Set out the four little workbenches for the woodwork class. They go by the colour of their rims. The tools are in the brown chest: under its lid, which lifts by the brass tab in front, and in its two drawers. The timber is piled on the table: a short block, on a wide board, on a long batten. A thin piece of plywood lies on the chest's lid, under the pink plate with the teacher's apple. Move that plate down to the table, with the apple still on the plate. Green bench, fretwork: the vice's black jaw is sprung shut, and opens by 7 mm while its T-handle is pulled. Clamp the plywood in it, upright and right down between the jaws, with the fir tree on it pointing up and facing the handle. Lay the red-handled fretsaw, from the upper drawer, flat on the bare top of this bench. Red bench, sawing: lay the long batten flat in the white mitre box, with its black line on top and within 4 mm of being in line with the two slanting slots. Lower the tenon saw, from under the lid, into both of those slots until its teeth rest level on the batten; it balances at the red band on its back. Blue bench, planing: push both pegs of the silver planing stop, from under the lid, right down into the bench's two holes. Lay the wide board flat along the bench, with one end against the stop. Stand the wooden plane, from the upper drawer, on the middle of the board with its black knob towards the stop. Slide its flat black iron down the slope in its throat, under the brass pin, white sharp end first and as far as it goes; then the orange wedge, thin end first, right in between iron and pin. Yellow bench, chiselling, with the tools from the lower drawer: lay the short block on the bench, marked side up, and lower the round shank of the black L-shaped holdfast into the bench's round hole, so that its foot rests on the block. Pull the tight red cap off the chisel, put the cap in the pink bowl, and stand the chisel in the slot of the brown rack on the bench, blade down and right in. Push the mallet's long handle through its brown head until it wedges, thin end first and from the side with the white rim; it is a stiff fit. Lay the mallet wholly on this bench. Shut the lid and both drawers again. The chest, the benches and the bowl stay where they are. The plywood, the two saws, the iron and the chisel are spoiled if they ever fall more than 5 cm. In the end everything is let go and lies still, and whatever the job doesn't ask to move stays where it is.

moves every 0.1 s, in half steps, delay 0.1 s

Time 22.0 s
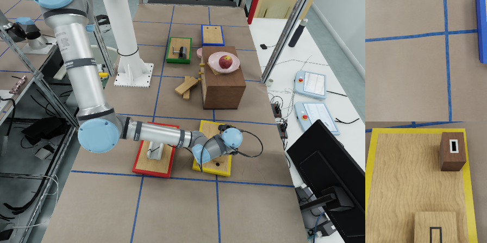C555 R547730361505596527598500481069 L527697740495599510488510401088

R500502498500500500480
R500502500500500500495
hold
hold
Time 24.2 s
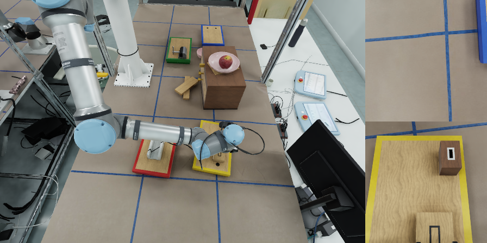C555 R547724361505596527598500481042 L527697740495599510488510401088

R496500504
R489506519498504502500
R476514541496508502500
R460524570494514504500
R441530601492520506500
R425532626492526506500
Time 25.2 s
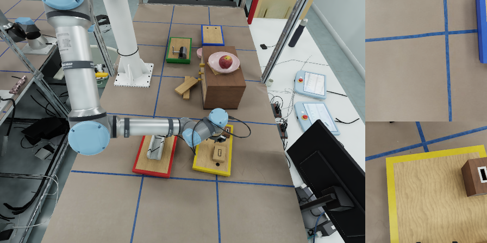C555 R535728382506598521594502466042 L527697740495599510488510401088

R371488675502540502500
R373476667504540502500
R378468655508536500500
R391464636508532500500
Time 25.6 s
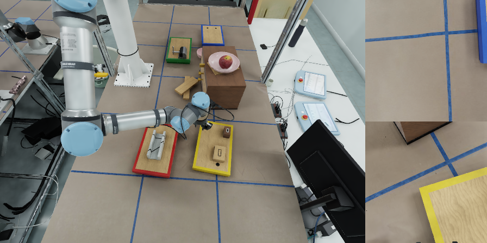C555 R520727402508598520587503451042 L527697740495599510488510401088

R408466613508528500500
R430472584508520500500
R455482554506514500500
R474490533504508500500
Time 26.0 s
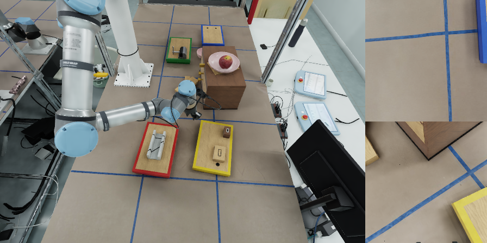C555 R509723416511597522580504441042 L527697740495599510488510401088

R485496519
R493500510
R496502506
R498502504
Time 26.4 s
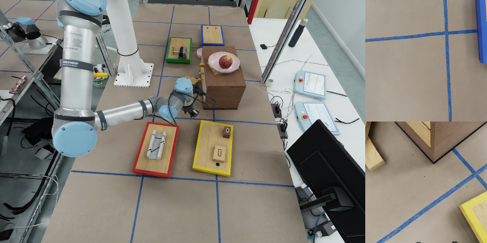C555 R506722419512597523579505439042 L527697740495599510488510401088

R498502504
R502504506
R511508515498506498500
R524516533496514494500
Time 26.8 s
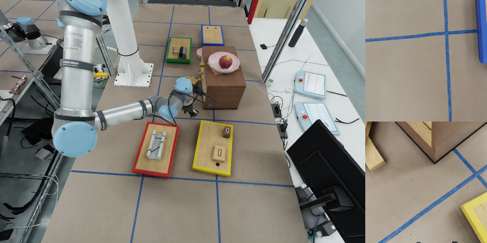C555 R506722419512597523579505438042 L527697740495599510488510401088

R539524554495522490500
R552532577495532486500
R564538605497542480500
R569540631499550476500
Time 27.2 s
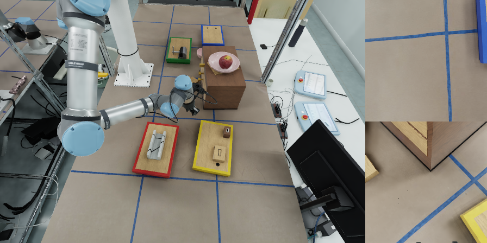C555 R510725425517596520573501432042 L527697740495599510488510401088

R570538655505556472500
R565532677512562467500
R558522695520564465500
R545512710528566462500
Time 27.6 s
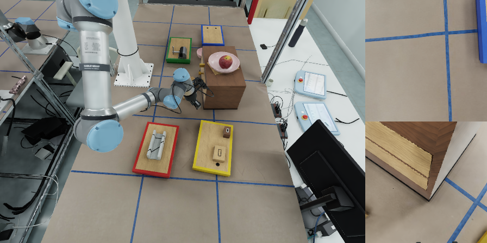C555 R518729443532593516556495417042 L527697740495599510488510401088

R532500719534566462500
R516490719540566464500
R501480714544562466500
R489470701548558469500
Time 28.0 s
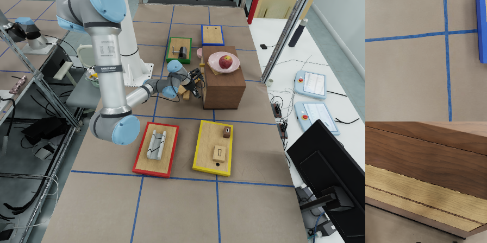C555 R523730469551585516531500405042 L527697740495599510488510401088

R480466681547552473500
R474464656545544478500
R475468626537536482500
R481474591527526487500
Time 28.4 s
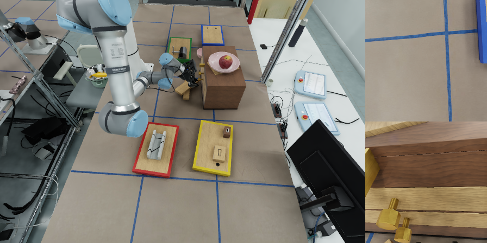C555 R521726491564574519510516402042 L527697740495599510488510401088

R487484557518516491500
R494492532510508495500
R497496514504504498500
R500500506
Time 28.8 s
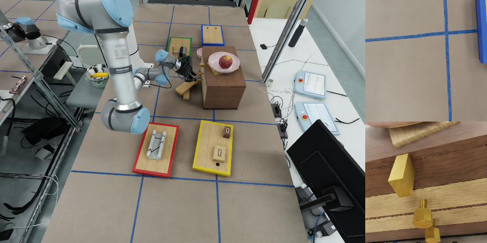C555 R519724500569570520503525403042 L527697740495599510488510401088

hold
hold
hold
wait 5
R506504502
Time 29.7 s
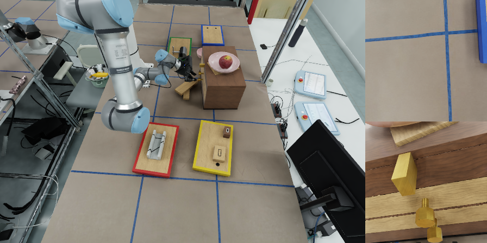C555 R519724501569570520502525403042 L527697740495599510488510401088

R512510503
R512512503
R516514505
R516516505
R516516507
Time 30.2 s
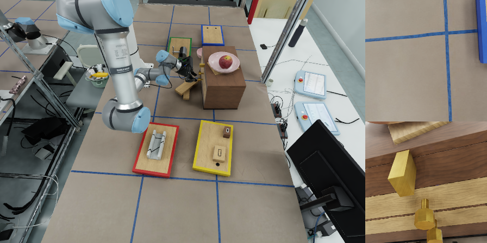C555 R520725501569570520502525403042 L527697740495599510488510401088

R516516507
R514512505
R512510505
R512510503
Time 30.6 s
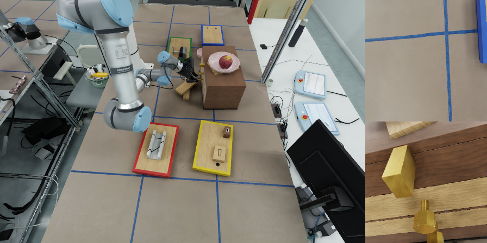C555 R522727502569570520502525403042 L527697740495599510488510401088

R512510503
R510510503
R510510503
R510508503
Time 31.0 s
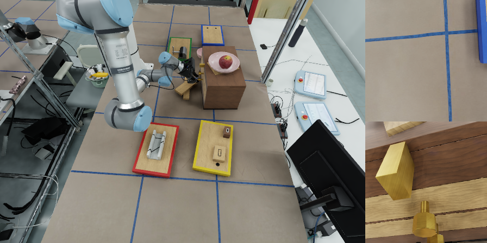C555 R523729502569570520502525403042 L527697740495599510488510401088

R508508504
R508506504
R506504504
R506504504
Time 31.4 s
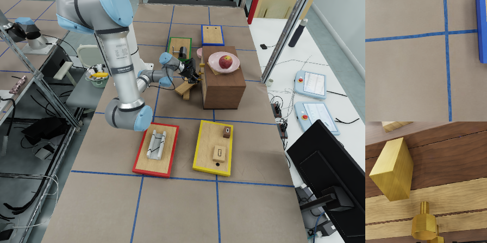C555 R525730502569570520502525403042 L527697740495599510488510401088

R506504504
R506504502
R506504502
R506504502
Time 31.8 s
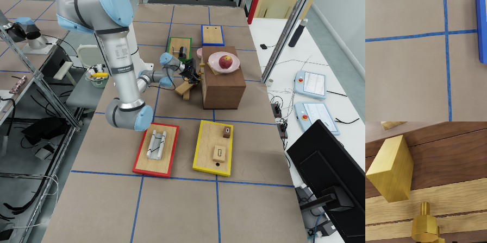C555 R525730502569570520502525403042 L527697740495599510488510401088

R506504504
R506504504
R506504504
R506504504
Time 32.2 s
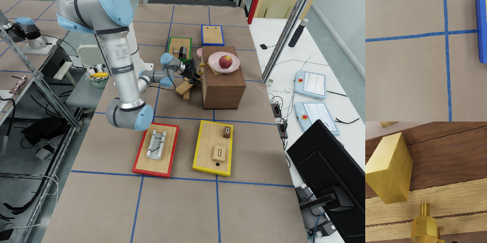C555 R526731503569570520502525403042 L527697740495599510488510401088

R504504502
R504502502
hold
hold
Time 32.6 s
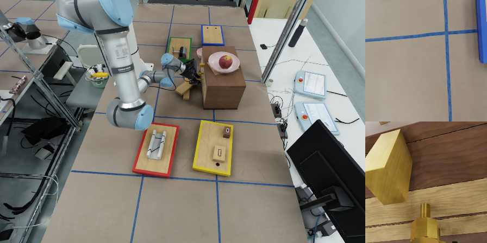C555 R526731503569570520502525403042 L527697740495599510488510401088

hold
R500500500502500500460
R500500500502500500460
R500500500502500500460
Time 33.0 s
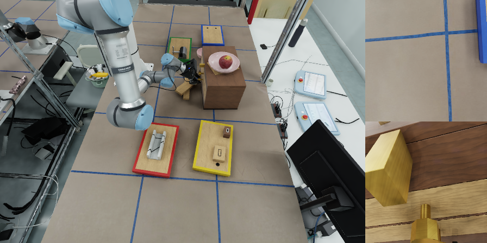C555 R527731503569570520502525403042 L527697740495599510488510401088

hold
R500500498500500500472
R498500502500500500476
R498500500500500500476
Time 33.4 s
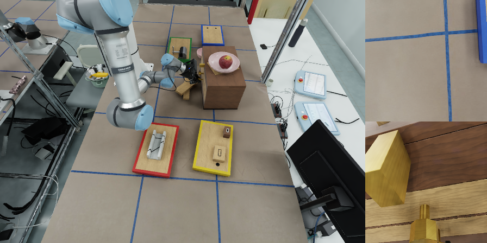C555 R527731503569569520502526403025 L527697740495599510488510401088

R498500502500500500476
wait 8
R490500501
R478500499
R466500500
R458500500
R462500500
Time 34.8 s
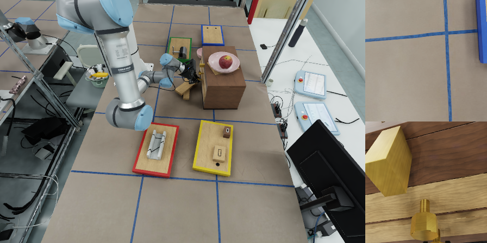C555 R525732503569569520502526403025 L527697740495599510488510401088

R460500500
R458500500
R462500500
R460500500
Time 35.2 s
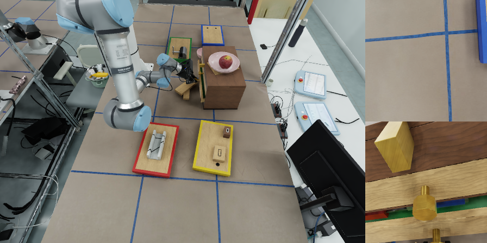C555 R520731503569569520502526403025 L527697740495599510488510401088

R458500500
R462500500
R460500500
R458500500
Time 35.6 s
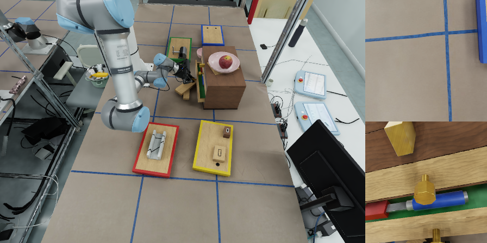C555 R515731503569569520502526403025 L527697740495599510488510401088

R462500500
R460500500
R458500500
R462500500
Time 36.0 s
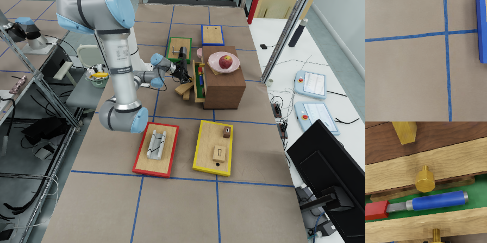C555 R511731502569569520502526403025 L527697740495599510488510401088

R460500500
R458500500
R462500500
R460500500
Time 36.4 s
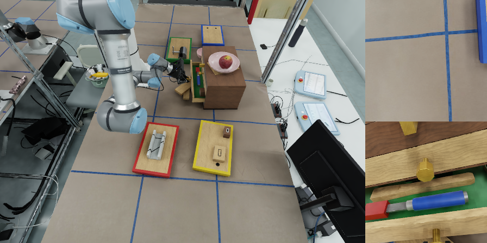C555 R506731502569569520502526403025 L527697740495599510488510401088

R458500500
R462500500
R460500500
R458500500
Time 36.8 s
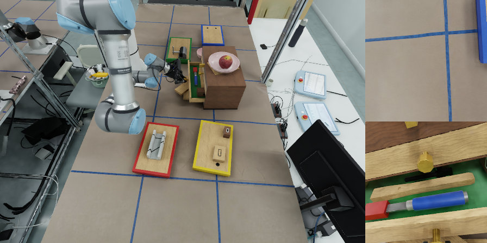C555 R501731502569569520502526403025 L527697740495599510488510401088

R464500500
R460500500
R458500500
R462500500
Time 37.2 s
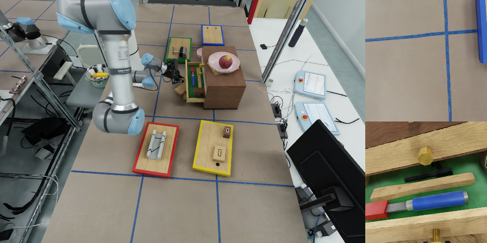C555 R497731502569569520502526403025 L527697740495599510488510401088

R462500500
R462500500
R462500500
R464500500
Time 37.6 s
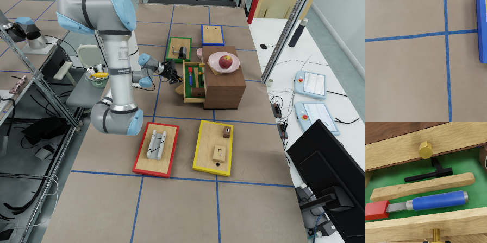C555 R492731502569569520502526403025 L527697740495599510488510401088

R466500500
R468500500
R470500500
R478500501
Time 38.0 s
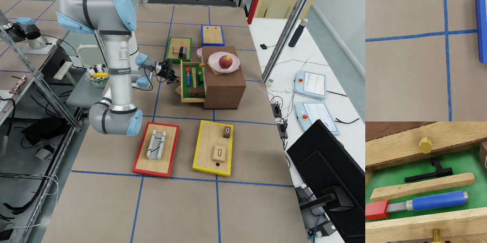C555 R488731502569569520502526403025 L527697740495599510488510401088

R480500501
R482500501
R482500501
R482500501
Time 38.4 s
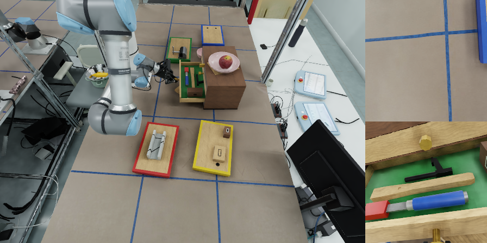C555 R485731502569569520502526403025 L527697740495599510488510401088

R482500501
R484500501
R486500501
R488500501
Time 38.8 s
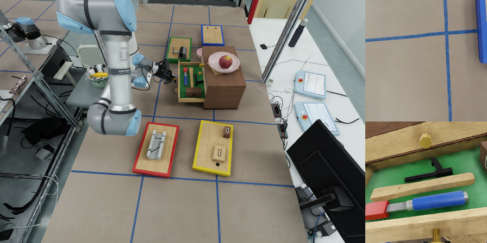C555 R483731502569569520502526403025 L527697740495599510488510401088

R488500501
R490500501
R490500501
R490500501
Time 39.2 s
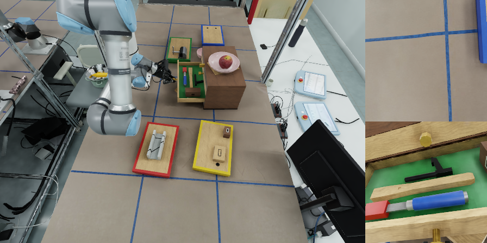C555 R482731502569569520502526403025 L527697740495599510488510401088

R490500501
R490500501
R490500501
R492500500
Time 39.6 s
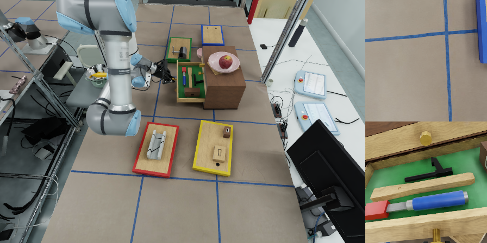C555 R481731502569569520502526403025 L527697740495599510488510401088

R492500500
R492500500
R492500500
R494500500
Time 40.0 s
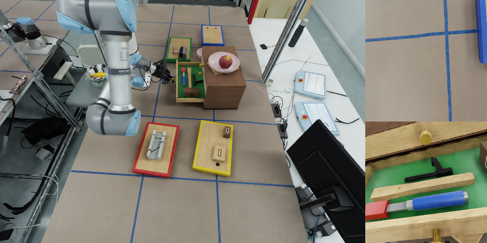C555 R480731502569569520502526403025 L527697740495599510488510401088

R496500500
hold
hold
hold
R500500502500500500514
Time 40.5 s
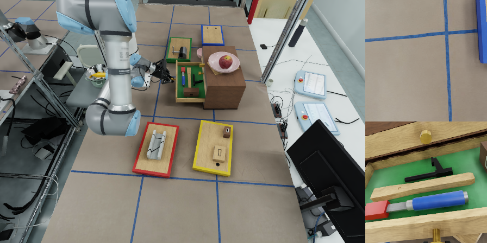C555 R479731502569569520502526403025 L527697740495599510488510401088

R500500502500500500509
R500500502500500500509
R500500502500500500509
hold
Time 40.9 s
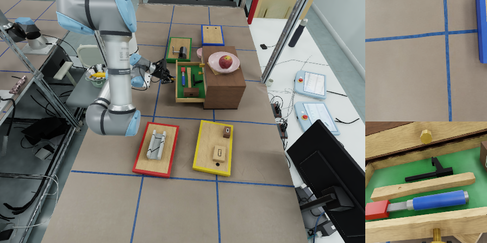C555 R479731502569569520503526403031 L527697740495599510488510401088

hold
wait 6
R496496496
R490490495
R482482493
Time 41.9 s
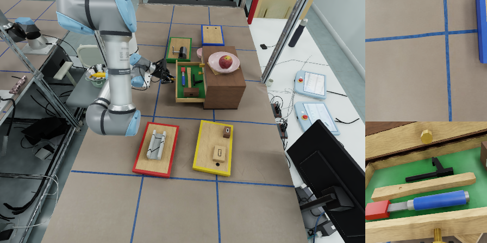C555 R479731502569569520502526403033 L527697740495599510488510401088

R472474493
R470472494
R470472494
R476478495
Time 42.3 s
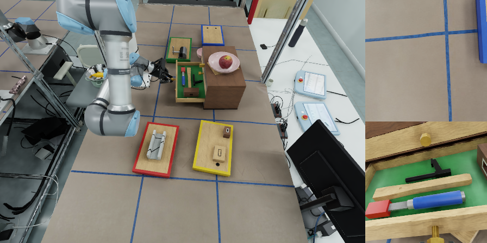C555 R477729501569569520502525403033 L527697740495599510488510401088

R484484499
R490490501
R494494500
R494496500
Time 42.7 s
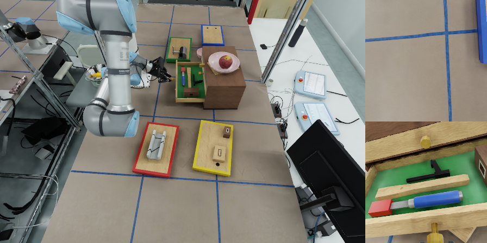C555 R475727500569569520502525403033 L527697740495599510488510401088

R496498502
R496498502
hold
R502498500500498502500
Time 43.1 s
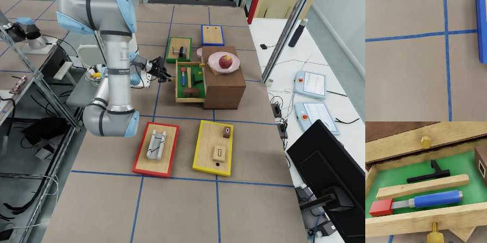C555 R475726500569569520502526403033 L527697740495599510488510401088

R512490497498494506500
R524478493497486512500
R540460490497474518500
R547436487497462520500
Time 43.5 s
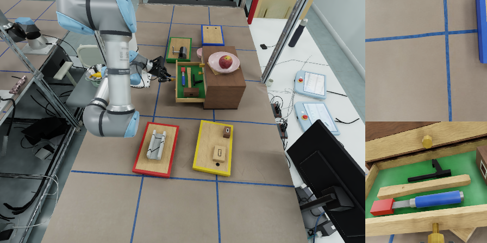C555 R475725500567571521504525403033 L527697740495599510488510401088

R548412489499450522500
R542388492501440520500
R532368494505432514500
R520354495507430510500
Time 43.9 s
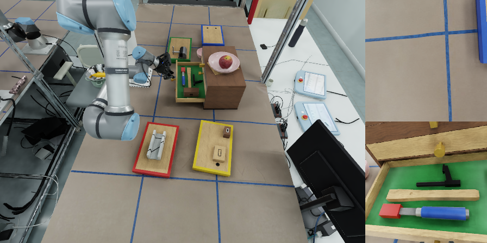C555 R481716499555577532520525405033 L527697740495599510488510401088

R510354495508430504500
R500366496508438500500
R496394496508452498500
R496428498506468496500
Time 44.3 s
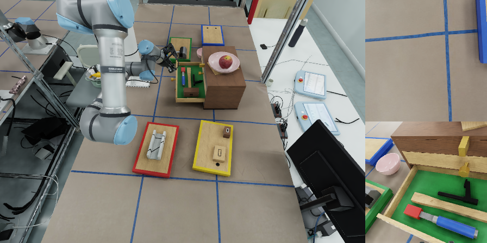C555 R482700499541577548544529415033 L527697740495599510488510401088

R498458498504482498500
R500478498502490498500
R502488498
R504494498
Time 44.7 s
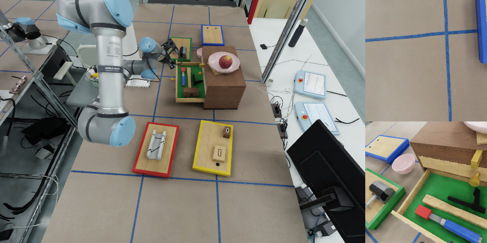C555 R481693499537576553553530421033 L527697740495599510488510401088

R504496498
hold
hold
hold
